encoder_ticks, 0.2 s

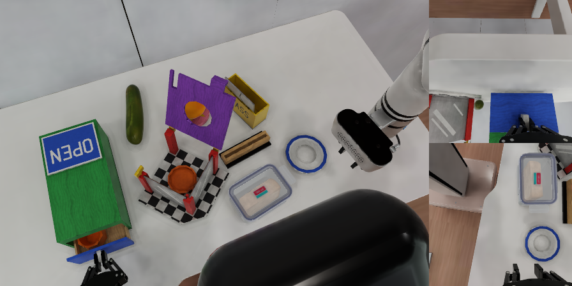R joints 34 55 -135 -112 -102 -73 131, 238 -300 134, 0 0 -100, 98 18 0, 33. L joints 28 -102 157 72 116 -57 -329, 242 246 61, 94 -2 -33, 2 100 0, 9. Camera 99 56 767, 38 -15 -91, -36 -93 0
2440,2673,516,775,885,1223,3534,33,2365,883,3835,2870,3372,1402,-1693,9

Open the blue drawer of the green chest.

2440,2673,516,775,885,1223,3534,34,2408,895,3878,2835,3412,1337,-1729,0
